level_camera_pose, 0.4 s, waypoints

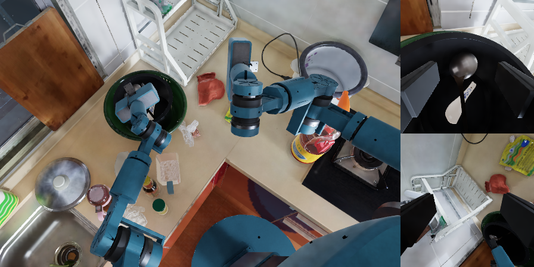R 95 672 499, 2 70 72, -2 72 -70, 72. L -234 899 534, -24 64 73, 85 -22 47, 63. Camera 1074, 0 92 38, 100 0 0
R524668375502570572498572430072 L442725383476564573585478547063

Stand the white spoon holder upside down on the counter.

R524668375502570572499572430072 L442720381476564573585478548051
